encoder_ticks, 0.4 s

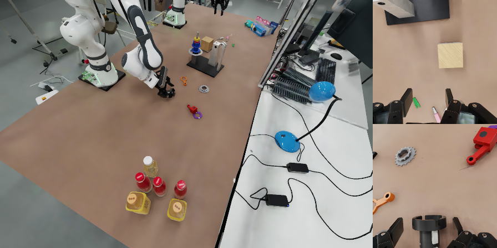R joints 11 14 -4 -150 128 148 -129, 447 -425 35, 48 45 -75, 31 -89 -34, 78. L joints -60 -4 28 -124 9 125 65, 478 262 289, 11 4 -99, -97 20 -10, 54. Camera 834 -1081 767, -20 53 -83, 89 44 6
2170,2202,2000,339,3502,3732,580,78,1361,2006,2364,637,2151,3471,2786,54

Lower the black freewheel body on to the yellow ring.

2169,2231,1999,358,3503,3716,564,34,1361,2006,2364,637,2151,3471,2786,55
